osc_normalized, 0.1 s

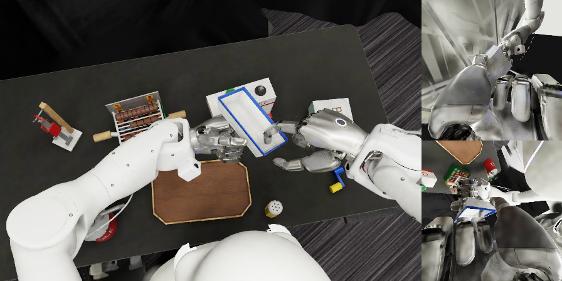R 368 -98 354, -8 73 -68, -95 -27 -18, 29, tips -41 -82 199, -39 -120 200, -17 -80 100, 3 -81 93, 21 -87 83. L 401 -69 335, -53 -60 60, 40 -80 -44, 67, tips -43 66 201, -44 148 201, -12 80 100, 8 81 93, 26 87 83. Camera 179 44 1070, 30 -3 -95, -9 -100 0

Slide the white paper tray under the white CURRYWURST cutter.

[0.012, 0.009, -0.007, 0.000, 0.000, 0.000, 0.83, 0.017, -0.036, -0.016, 0.015, 0.045, -0.015, 0.000, 0.000, 0.000, 0.000, 0.000, 0.000, 0.000, 0.000, 0.000, 0.000, 0.000, 0.000, 0.000, 0.000, 0.000, 0.49, 0.000, 0.000, 0.000, 0.000, 0.000, 0.000, 0.000, 0.000, 0.000, 0.000, 0.000, 0.000, 0.000, 0.000, 0.000]
